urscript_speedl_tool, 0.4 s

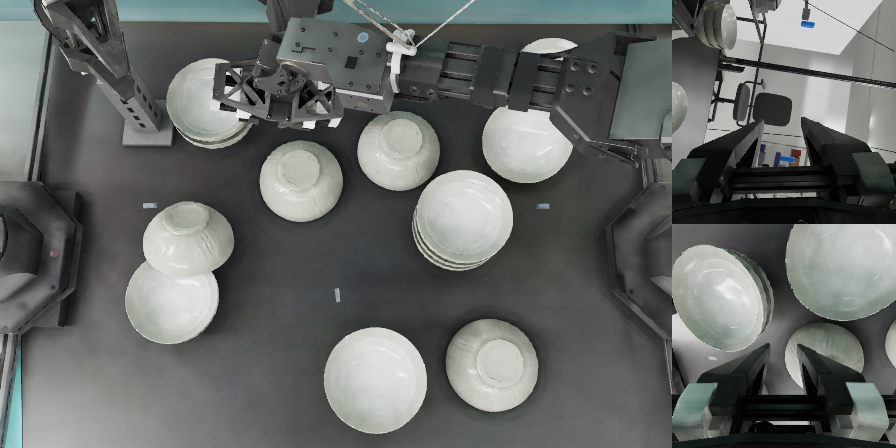R -93 706 334, -27 96 12, 96 28 -3, 26. L -208 507 283, 57 9 -82, 19 -98 2, 37. Camera 799, -1 96 26, 100 1 0

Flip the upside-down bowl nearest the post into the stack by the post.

speedl(in_tool([-0.079, 0.058, -0.012, -0.36, -0.30, -1.33]), a=5) # right
rq_move(133) # right
speedl(in_tool([0.000, 0.000, 0.000, 0.00, 0.00, 0.00]), a=5) # left
rq_move(104) # left
